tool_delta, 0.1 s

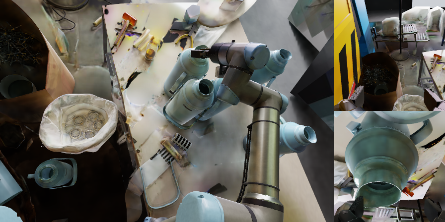R 329 626 507, -18 79 58, -96 0 -30, 87. L -236 305 -50, -27 55 79, 96 10 26, 87. Camera 1579, 26 91 32, 96 -27 0

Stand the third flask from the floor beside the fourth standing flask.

R516560470495501495501
